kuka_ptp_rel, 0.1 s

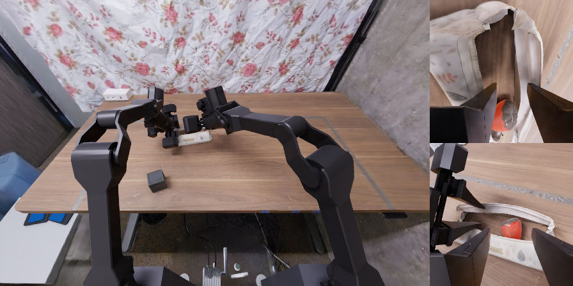R joints 32 131 104 -9 -7 12, 530 98 110, 62 52 -59, 48 -84 -23, 43. L joints 0 133 106 -33 15 -96, 561 204 42, 48 -27 -84, 88 10 47, 31. Camera 4 35 545, 69 0 -73, -1 -100 -1

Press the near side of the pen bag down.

R: PTP_REL {A1 0.00, A2 0.00, A3 0.05, A4 -0.03, A5 0.00, A6 0.00}
R: GRIP(43.0)
L: GRIP(31.0)
